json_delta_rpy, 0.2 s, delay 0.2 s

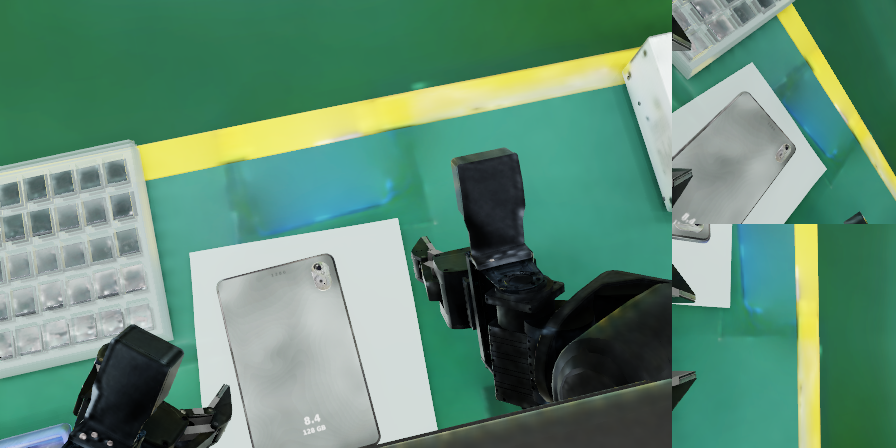R 306 -123 102, 53 0 -85, -1 -100 -1, 52. L 244 156 117, 50 -37 -78, -65 -76 -6, 84. Camera 152 29 907, 24 -5 -97, -21 -98 0

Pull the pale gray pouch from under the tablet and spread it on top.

{"right": {"position": {"x": -17.9, "y": 12.3, "z": -11.4}, "rotation": {"roll": -0.2, "pitch": 2.9, "yaw": -1.0}, "grip": 0.40}, "left": {"position": {"x": -2.2, "y": -11.6, "z": -4.5}, "rotation": {"roll": 1.2, "pitch": 2.1, "yaw": -4.8}, "grip": 0.74}}
